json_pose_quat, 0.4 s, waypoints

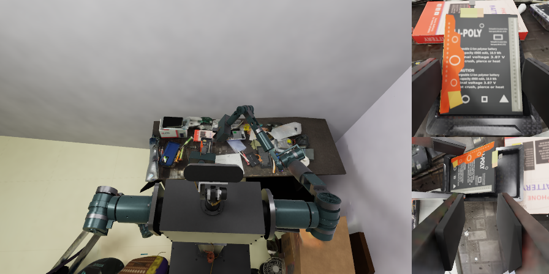R 529 -14 102, -10 46 -88, 98 -8 -15, 24. L 485 49 34, 83 -7 -55, -10 -100 -1, 62. Camera -182 5 1274, 52 3 -85, 3 -100 -1
{"right": {"position": [0.529, -0.014, 0.102], "rotation": [0.211, -0.725, -0.645, -0.118], "gripper": 0.024}, "left": {"position": [0.485, 0.049, 0.034], "rotation": [0.019, 0.879, -0.044, 0.475], "gripper": 0.062}}

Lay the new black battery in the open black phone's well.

{"right": {"position": [0.486, -0.122, 0.099], "rotation": [0.177, -0.781, -0.588, -0.115]}, "left": {"position": [0.478, 0.042, 0.065], "rotation": [0.041, 0.880, -0.091, 0.464], "gripper": 0.051}}
